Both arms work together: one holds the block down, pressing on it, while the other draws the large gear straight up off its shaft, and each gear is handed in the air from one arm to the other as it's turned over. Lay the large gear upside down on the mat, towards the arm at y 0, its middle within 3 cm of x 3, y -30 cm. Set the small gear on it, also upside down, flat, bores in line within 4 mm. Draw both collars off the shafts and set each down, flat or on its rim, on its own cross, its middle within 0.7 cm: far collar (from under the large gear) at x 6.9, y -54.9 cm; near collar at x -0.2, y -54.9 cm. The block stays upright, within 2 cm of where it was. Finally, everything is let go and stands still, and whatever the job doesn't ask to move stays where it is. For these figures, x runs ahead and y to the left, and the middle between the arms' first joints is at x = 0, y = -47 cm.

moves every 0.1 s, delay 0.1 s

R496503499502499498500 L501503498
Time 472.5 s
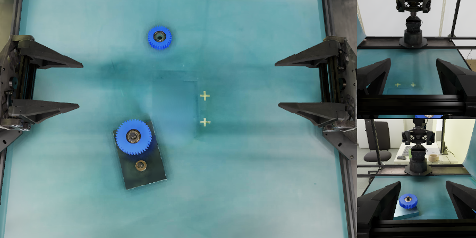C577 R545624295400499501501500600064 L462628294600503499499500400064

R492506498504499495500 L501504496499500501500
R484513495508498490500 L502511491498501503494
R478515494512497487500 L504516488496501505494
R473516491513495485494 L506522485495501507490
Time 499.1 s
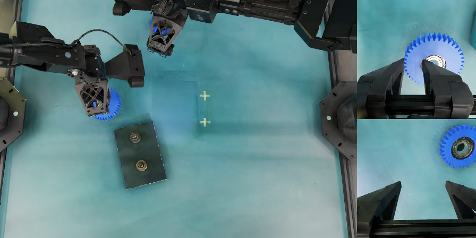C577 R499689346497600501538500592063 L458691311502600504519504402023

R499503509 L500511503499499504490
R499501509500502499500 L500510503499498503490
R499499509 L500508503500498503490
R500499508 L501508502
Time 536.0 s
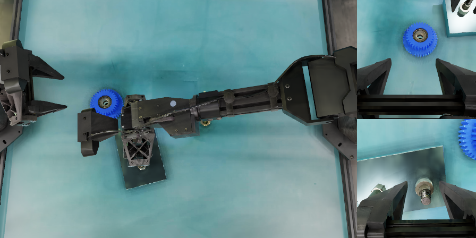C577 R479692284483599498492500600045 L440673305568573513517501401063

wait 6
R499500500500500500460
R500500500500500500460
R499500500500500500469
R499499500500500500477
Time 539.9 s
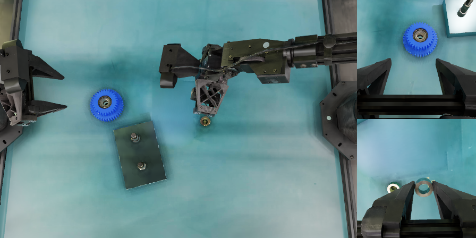C577 R518686312480598503516500599024 L440673305568573513517501401063

R516527506499502496490
R513528504499501496490
R511529503499501496490
R511529501499500495490
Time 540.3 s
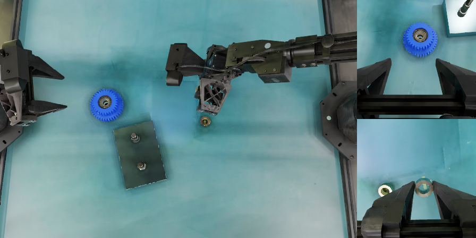C577 R520691314479598504519500598024 L440673305568573513517501401063

R511527501499500495490
R511523501500500495490
R511522501500500495490
R511522500499500495490
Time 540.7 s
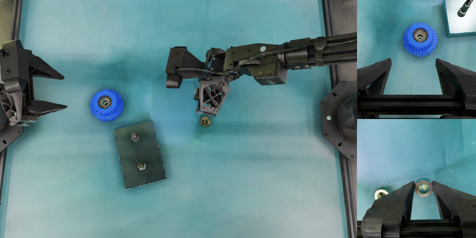C577 R520695314479598504519500598024 L440673305568573513517501401063

R511523500499500496490
R511522500499500496490
R511519500499500495490
R511516501500500495490
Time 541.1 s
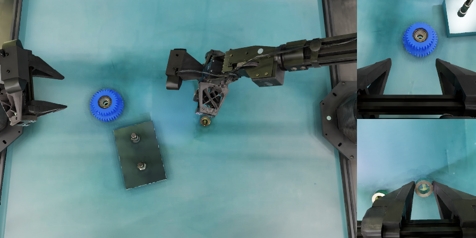C577 R520698314479598504519500598024 L440673305568573513517501401063

R511515501500500495490
R510515501499500496490
R510514500499500496490
R510514500499500496490
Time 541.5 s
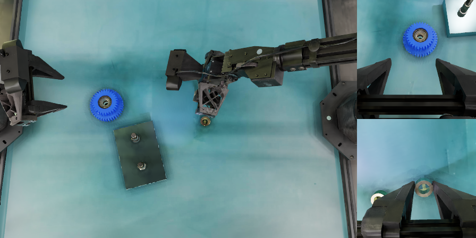C577 R520699314480598504519500598024 L440673305568573513517501401063

R508510501500500497490
R506507501
R504504500
hold
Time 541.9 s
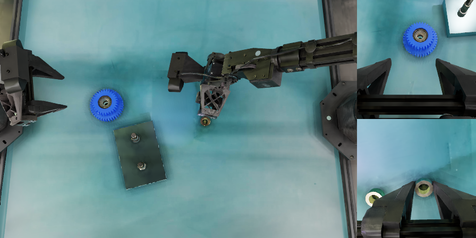C577 R522702314483598504519500598024 L440673305568573513517501401063

hold
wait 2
R500500500500500500514
R500500500500500500512
R500500500500500500509
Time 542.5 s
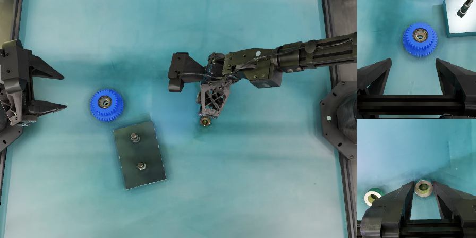C577 R522702314483598504519500598030 L440673305568573513517501401063

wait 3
R499496500
R500493500
R501483499500500502500
R501473497501499505500
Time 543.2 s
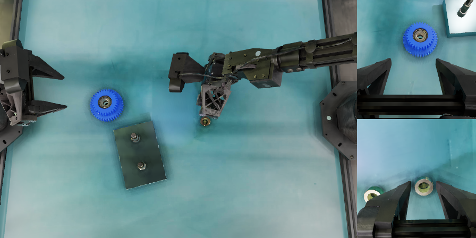C577 R523702314484599503519500598035 L440673305568573513517501401063

R504464493502498510500
R508462488502497514500
R509461485502496516529
R510464483503495517529
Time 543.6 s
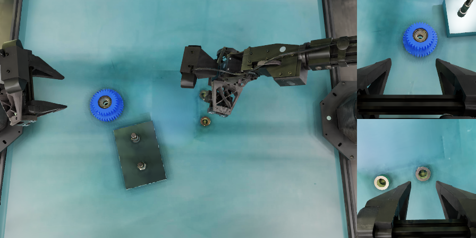C577 R525691313472596505518500598040 L440673305568573513517501401063

R508472485502496513518
R505480489501497510500
R503490492501498505500
R500495494
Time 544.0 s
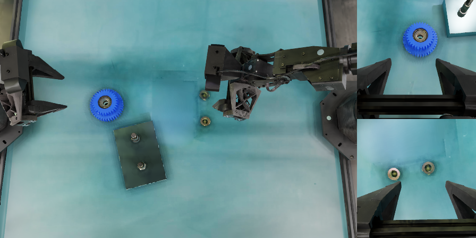C577 R528681309458591506515500599063 L440673305568573513517501401063

R499499495
R499500496
R499499496
R499499496
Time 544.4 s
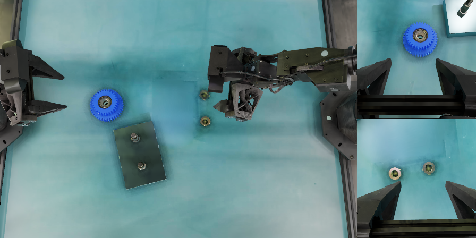C577 R528681309457590507514499599063 L440673305568573513517501401063

R498499497
R499499498
hold
hold
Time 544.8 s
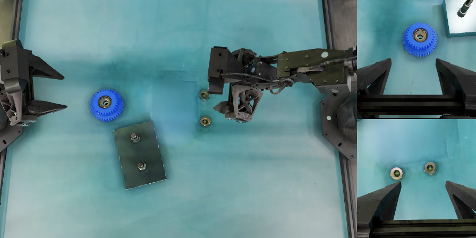C577 R528681308457590506514500599063 L440673305568573513517501401063

hold
hold
hold
hold
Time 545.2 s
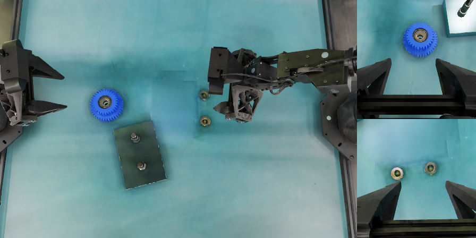C577 R528681308457590506514500599063 L440673305568573513517501401063

hold
hold
hold
hold
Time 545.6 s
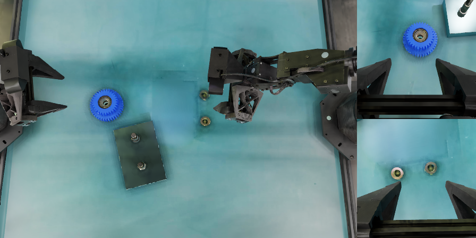C577 R528681308457590506514500599063 L440673305568573513517501401063

hold
hold
hold
hold
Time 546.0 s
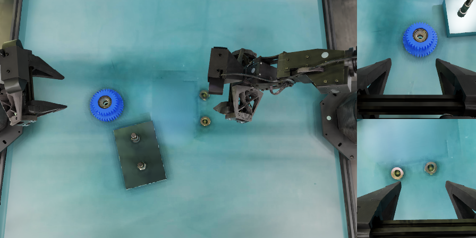C577 R528681308457590506514500599063 L440673305568573513517501401063

done
